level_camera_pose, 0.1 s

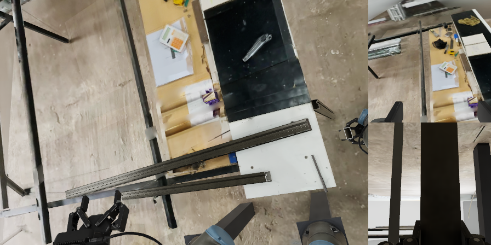R 126 1710 37, -92 33 -22, 23 0 -97, 44. L -513 615 -135, -28 56 78, 96 22 19, 88. Camera 1269, -41 91 7, 91 41 0
R531927259408533478523500403044 L372654216472556578596522519088

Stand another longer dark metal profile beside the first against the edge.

R532928259408533478523500403004
